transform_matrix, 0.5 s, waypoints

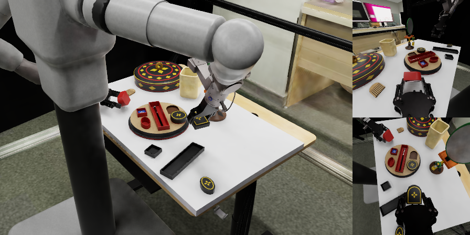R 312 -192 121, 12 52 -85, 97 -23 0, 52. L 231 180 39, 66 -71 -26, -73 -68 0, 57. Camera -359 -932 783, 51 66 -55, 79 -61 0
right matrix: 0.195 0.974 0.118 0.312 0.824 -0.228 0.519 -0.192 0.532 -0.003 -0.847 0.121; gripper: 0.052
left matrix: 0.174 -0.731 0.660 0.231 -0.187 -0.682 -0.707 0.180 0.967 -0.001 -0.255 0.039; gripper: 0.057

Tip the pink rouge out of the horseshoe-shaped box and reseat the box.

right matrix: 0.193 0.974 0.117 0.313 0.824 -0.226 0.519 -0.191 0.532 -0.003 -0.847 0.122; gripper: 0.011
left matrix: 0.058 -0.731 0.680 0.231 -0.062 -0.682 -0.729 0.180 0.996 0.001 -0.085 0.035; gripper: 0.016
